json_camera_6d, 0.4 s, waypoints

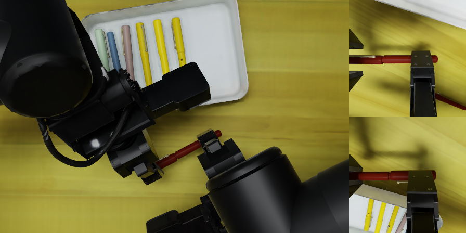R 54 40 616, -20 -40 90, -43 -79 -44, 12. L -39 74 607, 25 43 87, 39 77 -50, 32. Camera 698, -2 -2 -100
{"right": {"position": [0.054, 0.040, 0.616], "rotation": [-0.883, 0.470, 0.012, -0.425, -0.788, -0.445], "gripper": 0.012}, "left": {"position": [-0.039, 0.074, 0.607], "rotation": [0.886, -0.464, -0.024, 0.392, 0.775, -0.496], "gripper": 0.032}}

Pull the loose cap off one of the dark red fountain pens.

{"right": {"position": [0.054, 0.040, 0.616], "rotation": [-0.883, 0.470, 0.010, -0.425, -0.788, -0.446], "gripper": 0.000}, "left": {"position": [-0.038, 0.079, 0.618], "rotation": [0.886, -0.464, -0.022, 0.394, 0.776, -0.493], "gripper": 0.032}}
